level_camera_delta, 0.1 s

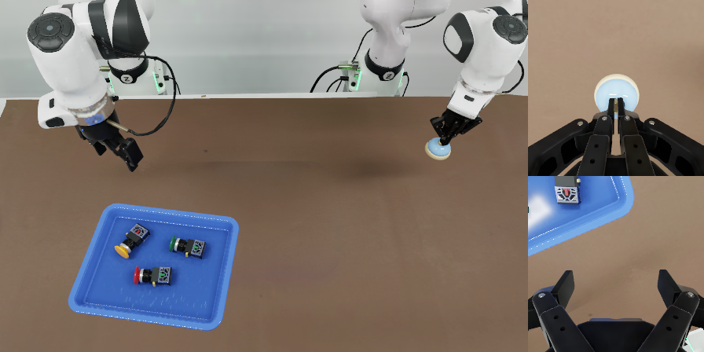R -317 726 524, 0 100 1, -87 0 49, 87. L 487 833 674, 1 100 -2, -99 1 -15, 6. Camera 884, 1 83 56, 100 -1 0

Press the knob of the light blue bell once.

R500500500500500500501 L499484501502500501504
